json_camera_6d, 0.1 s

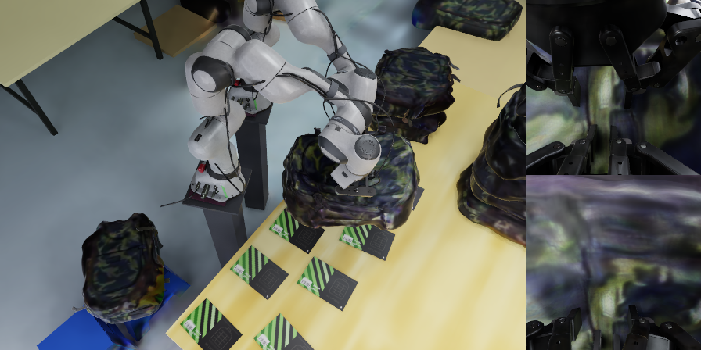R 307 12 1383, 8 24 97, -99 -9 10, 49. L 310 -23 1405, -2 84 54, -99 -10 13, 17. Camera 1517, -4 -58 -81
{"right": {"position": [0.307, 0.012, 1.383], "rotation": [-0.108, 0.966, -0.236, -0.991, -0.086, 0.102], "gripper": 0.049}, "left": {"position": [0.310, -0.023, 1.405], "rotation": [-0.164, 0.532, -0.831, -0.986, -0.103, 0.128], "gripper": 0.017}}

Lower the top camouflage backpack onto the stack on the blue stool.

{"right": {"position": [0.308, 0.009, 1.387], "rotation": [-0.121, 0.968, -0.219, -0.988, -0.097, 0.117], "gripper": 0.049}, "left": {"position": [0.314, -0.020, 1.402], "rotation": [-0.146, 0.529, -0.836, -0.989, -0.097, 0.112], "gripper": 0.000}}
